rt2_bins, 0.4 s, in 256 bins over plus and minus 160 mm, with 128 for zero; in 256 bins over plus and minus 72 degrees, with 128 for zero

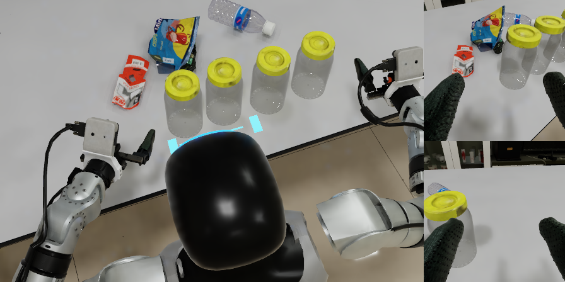R 348 -395 169, 99 -2 -15, -2 -100 0, 74. L 314 109 176, 80 -51 -31, -53 -85 3, 73. Camera -213 107 967, 50 -15 -85, -28 -96 0

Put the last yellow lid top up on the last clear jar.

0 128 128 128 128 128 128 0 129 127 129 128 128 128 0
